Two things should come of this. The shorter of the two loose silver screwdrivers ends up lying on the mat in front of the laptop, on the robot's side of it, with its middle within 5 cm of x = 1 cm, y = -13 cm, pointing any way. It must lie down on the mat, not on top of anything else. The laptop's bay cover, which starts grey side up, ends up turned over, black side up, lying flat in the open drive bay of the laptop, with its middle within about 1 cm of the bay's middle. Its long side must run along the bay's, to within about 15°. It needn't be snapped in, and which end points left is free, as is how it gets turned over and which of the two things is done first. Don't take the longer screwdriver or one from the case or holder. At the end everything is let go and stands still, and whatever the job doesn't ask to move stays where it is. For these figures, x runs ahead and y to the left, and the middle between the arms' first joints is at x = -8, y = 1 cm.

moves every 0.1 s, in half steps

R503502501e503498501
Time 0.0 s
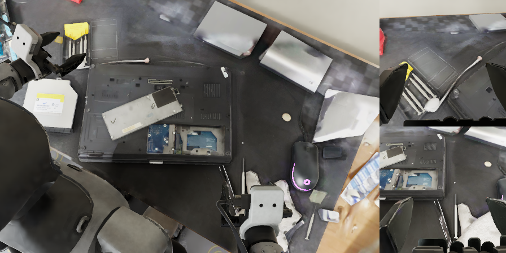C573 R527654271497558581600505499082e501652214 L434661349561533572577496436082e389664282

R515508503495502503500e511496503
R531520506489504506500e523490508
R547532506482508510500e534486513
R561544503476512511500e541480516
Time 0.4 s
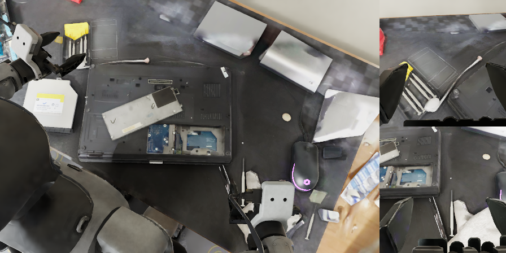C573 R532658272496564577599510496082e505650215 L434661349561533572577496436082e389664282

R572556497466514509500e546474521
R578564489458518507500e549470523
R584568474449522503500e548466526
R589566458443524497500e544462526
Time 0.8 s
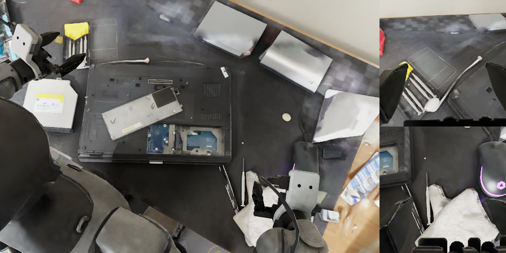C573 R545669270500582558598511484082e513644219 L434661349561533572577496436082e389664282

R591558441441526491500e539460526
R589544429441526489500e534460525
R581526424444526485500e528462521
R572512427452522483500e524466519
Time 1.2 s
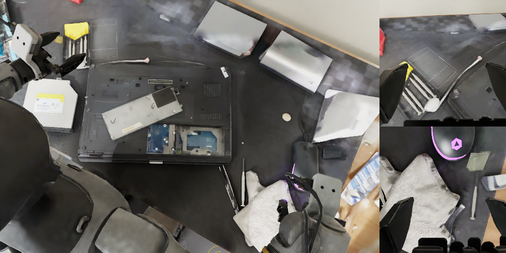C573 R559677258512596525595497468082e519638223 L434661349561533572577496436082e389664282

R557500437462518484500e517474514
R540494457475512488500e510482510
R523490480488506491500e506490506
R513490495496502493500
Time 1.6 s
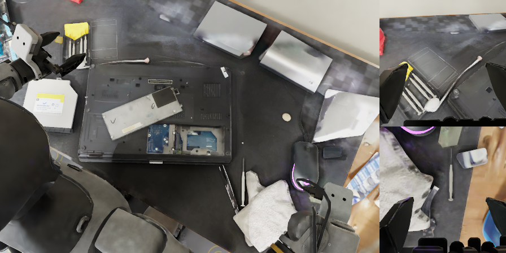C573 R564678251517598510592488462082e521635224 L434661349561533572577496436082e389664282

R511488503
R509488504
R509488504
R511488503
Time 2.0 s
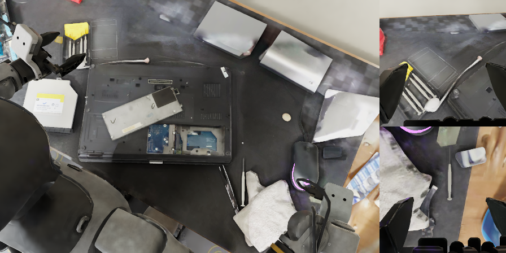C573 R565677250517598509592487462082e521635225 L434661349561533572577496436082e389664282

R509490504
R506492503
R504494503
hold
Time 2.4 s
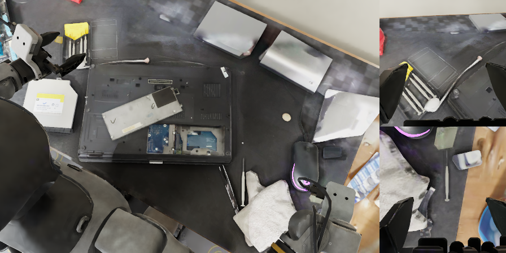C573 R566676251519598510592486462082e521635225 L434661349561533572577496436082e389664282

hold
hold
hold
R503504501501500502460 L510502492499504503500
R505508502500498500460 L518502483497506504500
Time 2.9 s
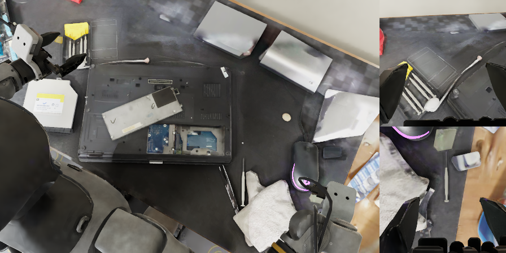C573 R566676251519598511592486462058e521635225 L434661349561533572577496436082e389664282

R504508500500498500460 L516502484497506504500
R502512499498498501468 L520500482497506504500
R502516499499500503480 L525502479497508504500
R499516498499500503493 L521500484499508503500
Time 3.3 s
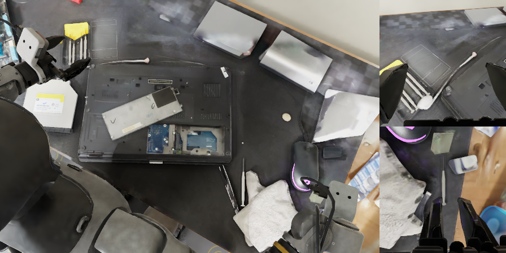C573 R567677252520597511592485463017e522635226 L437661346562536569575497434082e389664282

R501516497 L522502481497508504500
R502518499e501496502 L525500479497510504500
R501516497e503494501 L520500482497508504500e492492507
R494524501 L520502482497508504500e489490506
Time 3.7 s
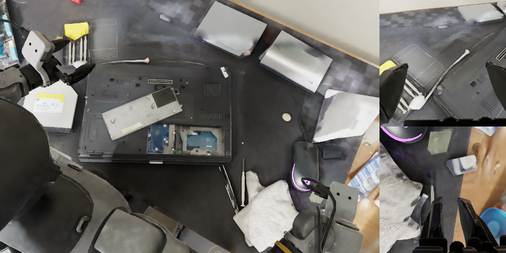C573 R568679251521597511592485463017e522635226 L440662344564538567573499431082e389664284

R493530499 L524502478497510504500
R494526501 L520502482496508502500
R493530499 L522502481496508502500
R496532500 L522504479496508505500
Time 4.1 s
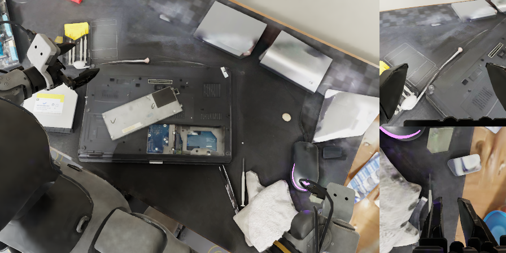C573 R568682251521597510592485463017e521636226 L443662341566540564570499429082e389663285

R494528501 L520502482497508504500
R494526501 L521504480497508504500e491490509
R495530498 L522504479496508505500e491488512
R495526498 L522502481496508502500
